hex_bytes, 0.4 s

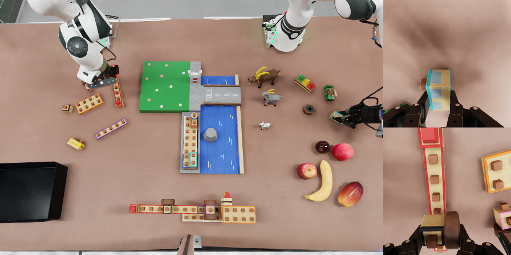R -422 974 609, -7 97 25, -96 0 -27, 52. L 685 1016 408, -41 86 30, -58 0 -81, 32. Camera 1047, -2 94 33, 100 2 0

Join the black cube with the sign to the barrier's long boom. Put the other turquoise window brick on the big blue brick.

81C7FB87B800800800DDC800800800800800800FFE
